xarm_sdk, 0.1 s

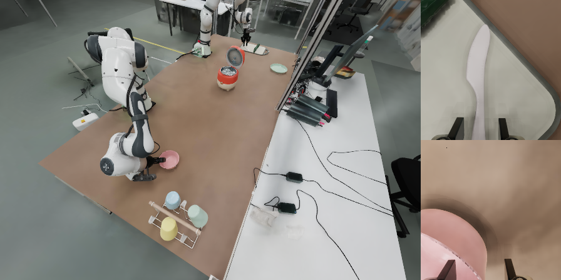R 436 -868 46, 5 58 -81, -86 -39 -32, 51. L 351 953 36, 19 -19 -96, -63 -77 2, 36. Camera 854 -1135 871, -22 54 -81, 89 45 6
right.set_servo_cartesian([436.3, -867.6, 45.6, -158.4, 28.8, -55.0])
right.set_gripper_position(484)
left.set_servo_cartesian([351.2, 952.8, 36.2, 178.5, -15.5, -38.8])
left.set_gripper_position(348)

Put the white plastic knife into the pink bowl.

right.set_servo_cartesian([432.4, -864.0, 42.5, -158.0, 28.3, -53.5])
right.set_gripper_position(483)
left.set_servo_cartesian([353.7, 956.4, 26.3, 179.7, -15.0, -39.0])
left.set_gripper_position(346)
